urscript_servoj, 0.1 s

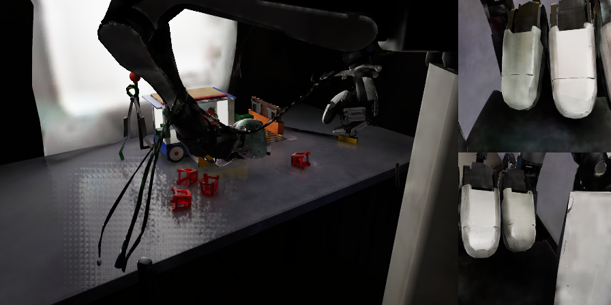R joints -35 -47 69 47 -88 94, 299 -216 92, 37 24 -90, 92 -22 33, 24, tips 41 96 67, 43 44 73, 27 74 5, 41 73 -7, 56 69 -19. L joints 52 -70 62 44 -39 109, 403 50 35, 40 -8 -91, -18 -98 1, 27, tips 34 -100 73, 36 -47 76, 19 -74 13, 33 -75 -3, 47 -74 -14. Camera -288 583 412, 73 -56 -38, -61 -79 0
servoj([-0.6192, -0.8240, 1.2000, 0.8213, -1.5387, 1.6482]) # right
rq_move(191) # right
set_thumb([0.041, 0.096, 0.067]) # right
set_index([0.043, 0.044, 0.073]) # right
set_middle([0.027, 0.074, 0.005]) # right
set_ring([0.041, 0.073, -0.007]) # right
set_little([0.056, 0.069, -0.019]) # right
servoj([0.9035, -1.2172, 1.0821, 0.7701, -0.6812, 1.9070]) # left
rq_move(182) # left
set_thumb([0.034, -0.100, 0.073]) # left
set_index([0.036, -0.047, 0.076]) # left
set_middle([0.019, -0.074, 0.013]) # left
set_ring([0.033, -0.075, -0.003]) # left
set_little([0.047, -0.074, -0.014]) # left

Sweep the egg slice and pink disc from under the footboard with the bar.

servoj([-0.6257, -0.8162, 1.1901, 0.7903, -1.5518, 1.6198]) # right
rq_move(173) # right
set_index([0.043, 0.045, 0.073]) # right
rq_move(164) # left
set_index([0.036, -0.048, 0.076]) # left
